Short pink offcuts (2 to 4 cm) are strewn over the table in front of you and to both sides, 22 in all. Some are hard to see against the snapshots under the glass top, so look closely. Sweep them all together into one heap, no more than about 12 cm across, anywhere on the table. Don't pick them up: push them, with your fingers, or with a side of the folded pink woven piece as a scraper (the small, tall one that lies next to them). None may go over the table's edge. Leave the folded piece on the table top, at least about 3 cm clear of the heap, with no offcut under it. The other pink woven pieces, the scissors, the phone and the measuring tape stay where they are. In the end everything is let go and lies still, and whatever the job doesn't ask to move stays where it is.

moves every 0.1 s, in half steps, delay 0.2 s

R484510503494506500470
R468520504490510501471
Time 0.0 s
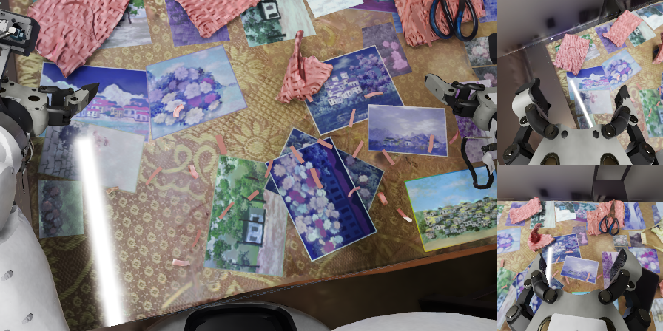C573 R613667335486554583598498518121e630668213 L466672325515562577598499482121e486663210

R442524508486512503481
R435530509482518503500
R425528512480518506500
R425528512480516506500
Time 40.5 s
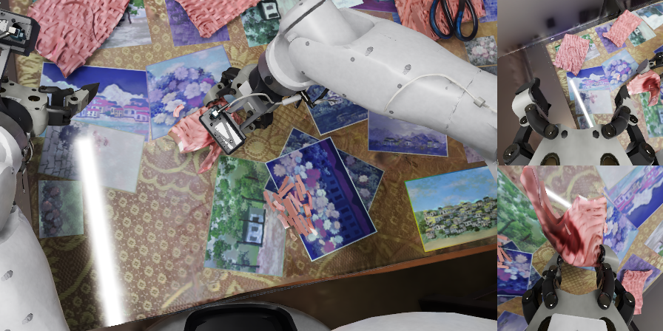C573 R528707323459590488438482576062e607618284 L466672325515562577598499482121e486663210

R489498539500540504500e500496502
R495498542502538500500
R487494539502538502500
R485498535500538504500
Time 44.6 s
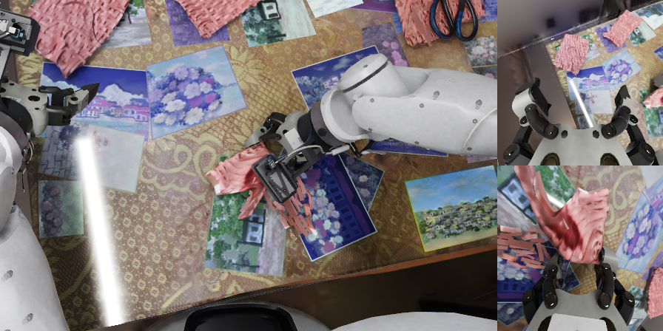C573 R545713307451586486437476574060e634615284 L466672325515562577598499482121e486663210

R529500488
R508478501
R491456513
R485460515
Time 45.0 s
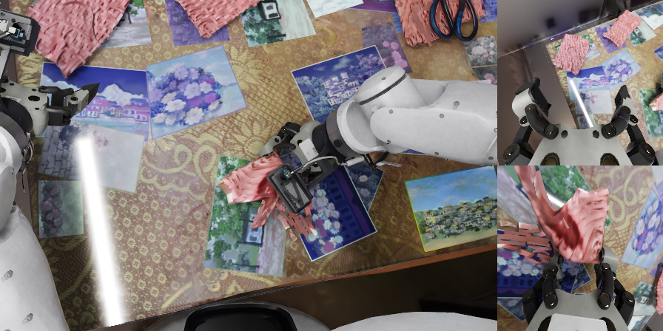C573 R550713303451586486438477575060e639614283 L466672325515562577598499482121e486663210

R493480511e494482504
R498494502
R496496502
R496494502
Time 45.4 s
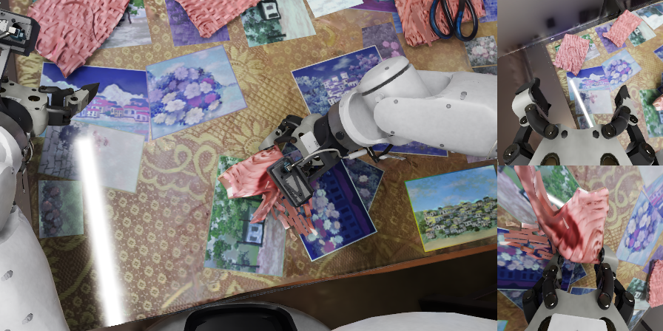C573 R549708305451586487438477575060e639611284 L466672325515562577598499482121e486663210

R496494502
R498496504
hold
hold
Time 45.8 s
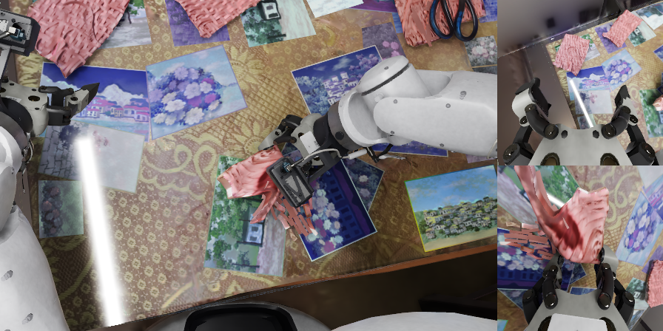C573 R549708305451586487438476575060e639611284 L466672325515562577598499482121e486663210

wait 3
R488500505496508494500
R477500512491516491500
R459502517487520487500
R457508517485524485500
R467506509491514491500
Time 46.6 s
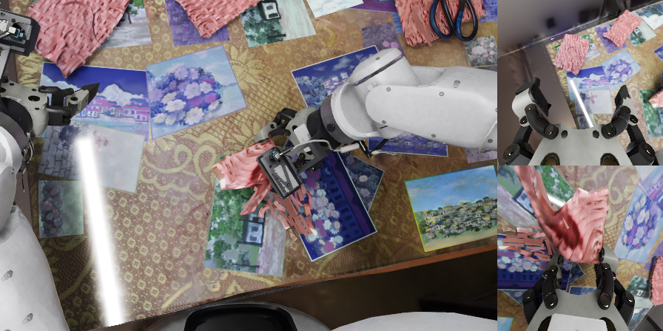C573 R547707307453588487442481579060e636611285 L466672325515562577598499482121e486663210

R476514504493510492500
R480520506491512491500e454504504
R480518506491510493500e454502504
R486516505495506492500
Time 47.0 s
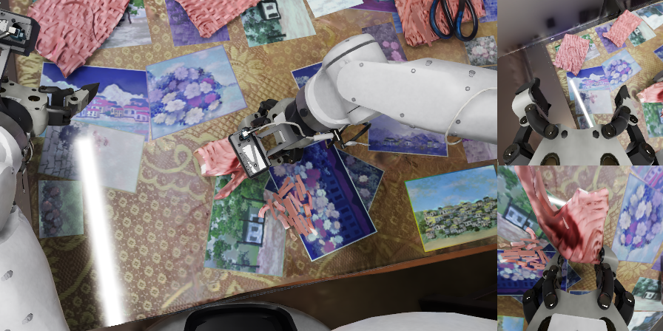C573 R540709310459590486454493588060e626613286 L466672325515562577598499482121e486663210

R490512507498506494500
R492510499496504496500
R496512496
R496516498
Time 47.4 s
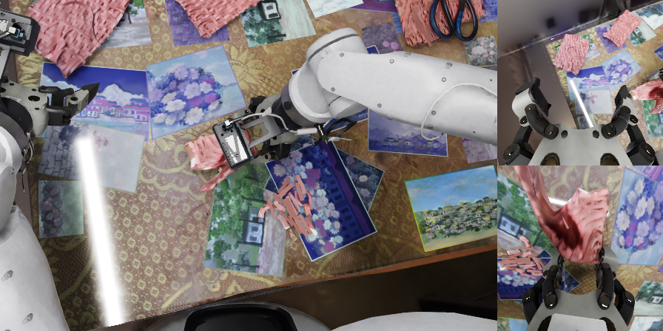C573 R537711312462591485458498591060e619613287 L466672325515562577598499482121e486663210

R498518496498502498500
R500516496
R500510494e490496501
R500506496e492492503
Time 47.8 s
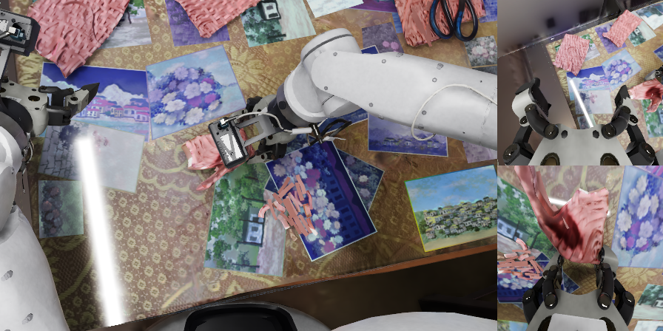C573 R537713312463591485460499592060e617615286 L466672325515562577598499482121e486663210

hold
hold
hold
hold
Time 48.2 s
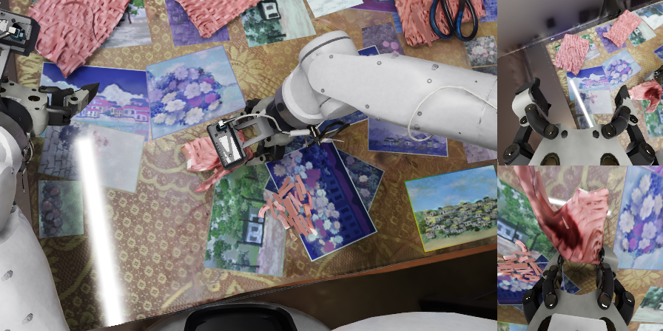C573 R536714312463591484460499592059e616614286 L466672325515562577598499482121e486663210

R502500500500500500533
R502500500500500500532
R500500500500500500522
R500500500500500500506
hold
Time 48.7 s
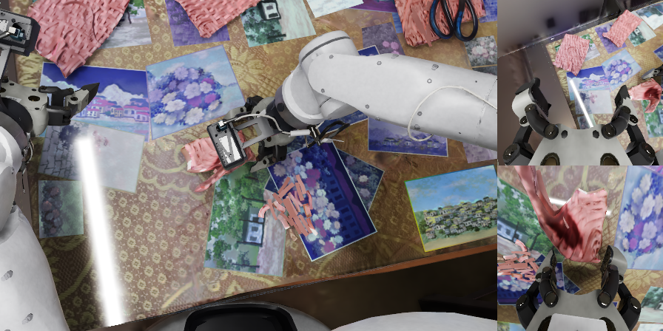C573 R536714312463591484460499592088e616614286 L466672325515562577598499482121e486663210

hold
hold
R500482500
R500464500
R500442502
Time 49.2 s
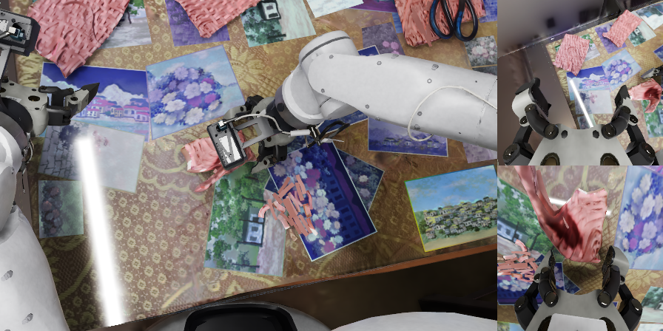C573 R537714312463592484460500592091e616613287 L466672325515562577598499482121e486663210

R500432502
R500434506506500506500
R503442510511500509500
R513450513515500511500
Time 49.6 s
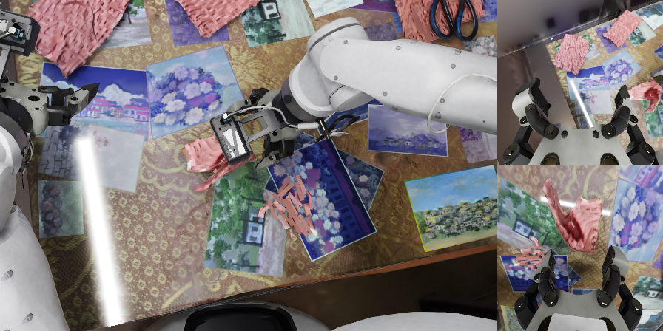C573 R537703311462591485460499592091e620607288 L466672325515562577598499482121e486663210

R515452517517500513500
R517462515515500515500
R515470513515500515500
R511484507509500507500
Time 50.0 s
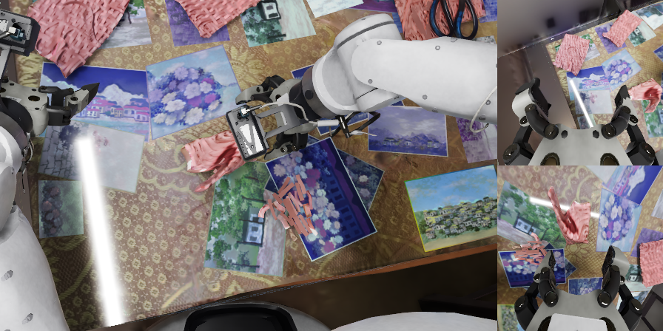C573 R539694314455589494460486591091e629601288 L466672325515562577598499482121e486663210

R504492502
hold
hold
hold
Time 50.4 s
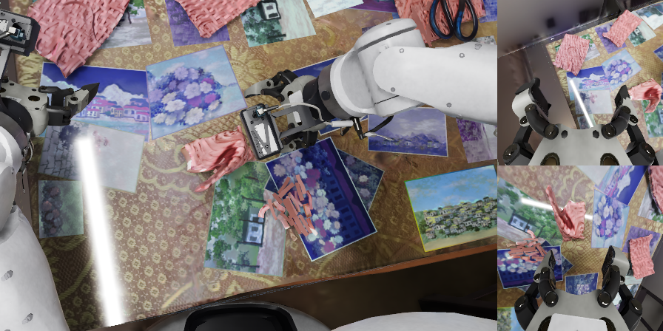C573 R540691315451587499461479590091e634600287 L466672325515562577598499482121e486663210

hold
hold
hold
hold
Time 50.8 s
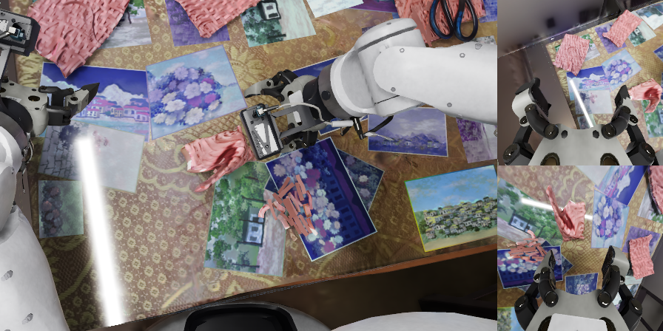C573 R540691315451587499461479590091e634600287 L466672325515562577598499482121e486663210

hold
hold
hold
hold
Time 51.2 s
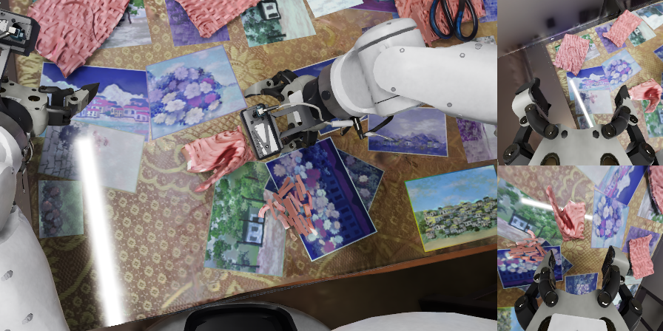C573 R540691315451587499461479590091e635600287 L466672325515562577598499482121e486663210

hold
hold
hold
hold
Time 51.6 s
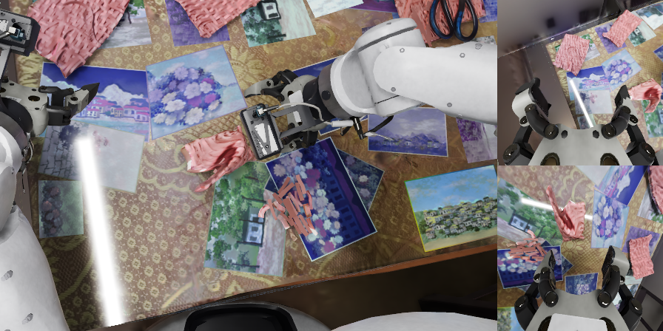C573 R540691315451587499461479590091e635600287 L466672325515562577598499482121e486663210

done
